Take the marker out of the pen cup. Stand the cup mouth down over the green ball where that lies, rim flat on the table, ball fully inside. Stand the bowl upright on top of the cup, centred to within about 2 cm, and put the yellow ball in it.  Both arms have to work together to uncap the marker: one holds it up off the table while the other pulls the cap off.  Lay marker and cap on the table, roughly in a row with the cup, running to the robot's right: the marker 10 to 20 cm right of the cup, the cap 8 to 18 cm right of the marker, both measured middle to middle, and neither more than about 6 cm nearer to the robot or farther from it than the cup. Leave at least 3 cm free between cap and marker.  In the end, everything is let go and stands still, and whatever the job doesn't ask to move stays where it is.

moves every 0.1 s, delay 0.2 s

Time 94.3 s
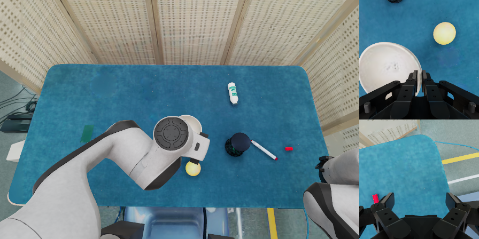C569 R626683260525597495476501403085e573556175 L503676294506598519464520409007e437554203

L546502502497514500493
L548502502498514500493
L550503502498515500493
L555502501497517499493
L547503501497514499493
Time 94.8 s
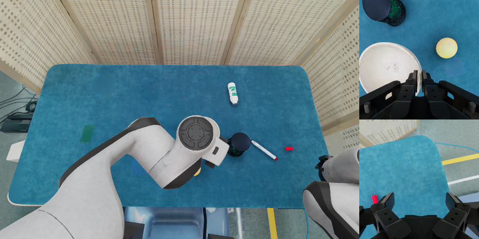C569 R626684261526596493476500403085e572556177 L517674292509598518449519416007e442555207

L549505501497512500493
L550506502498511500493
L554507501498511500493
L548507502498510500493
L544509503498508500493
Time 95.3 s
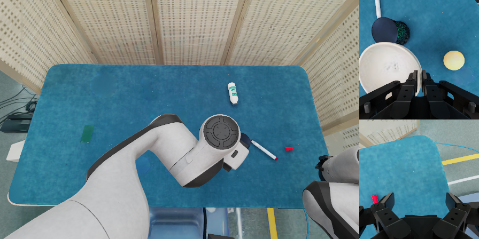C569 R626684261526596493476500403085e572556177 L531673291512598516437519425007e447557211

L538510504498506501493
L534510505499504501493
L531510505499503501493
L528510505
L524509505
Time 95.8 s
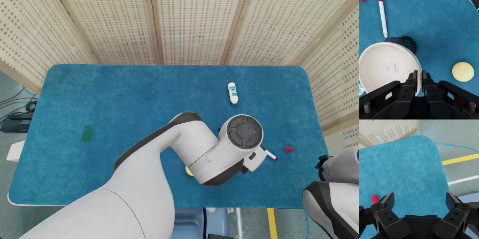C569 R626684261526596493476500403085e572556177 L545673289513598513431519430007e453559216

L522508505
L520508504500501501493
L520508504
L520508504
L517508504
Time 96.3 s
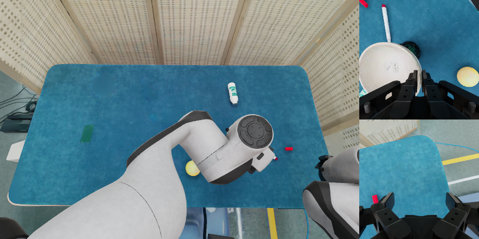C569 R626684261526596494476500403085e572556177 L550674289514598513430519431007e456561218

L514508504
L512507505
L510507505
L510506505
L509506504
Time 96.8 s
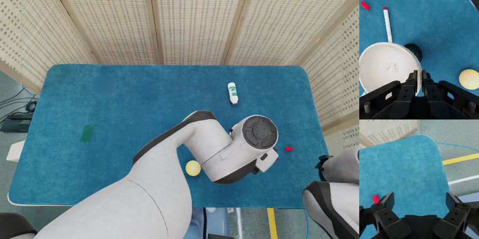C569 R626683261526596494476500403085e572556176 L552674289514598513430519431007e458562219

L509506504
L506505503
L503503503
L500501502
L498499501
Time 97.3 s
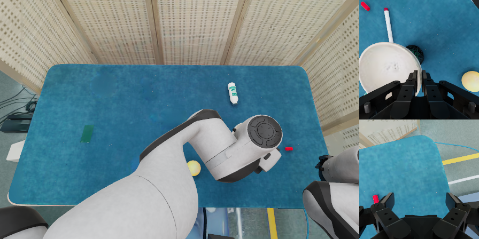C569 R626683261526596494476500403085e572556176 L555676289513598513430518431007e460563221

L498498500
L498498499
L498498499
L498498498
L498498498
L498498498
L498498499
L498498499
L498498499
L498499499
L498500499
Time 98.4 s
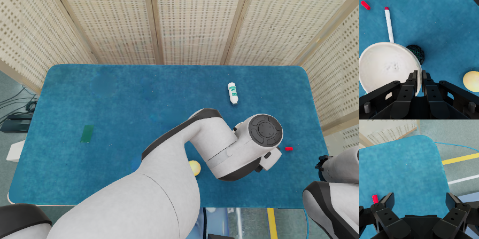C569 R626684261525597494476500403085e572556176 L555676290513598513430518431007e460563222

L498500499
L498501499
L498501499
hold
hold
hold
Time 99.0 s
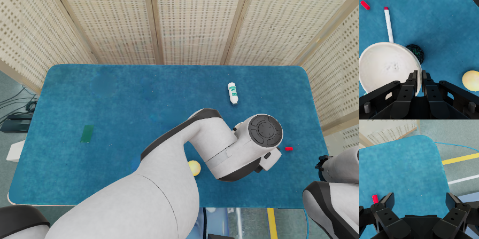C569 R626684261525597494476500403085e572556176 L555676290513598513430518431007e460563221

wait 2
L502510504
L502521508
L503526508
L504528508
L506523507
L507516506
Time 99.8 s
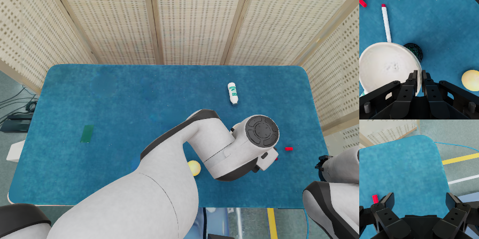C569 R626684261525597494476500403085e572556176 L554678290512598513430517431007e460563222

L508509505
L508506505
L507505505
L507505504
L505505504500501499529
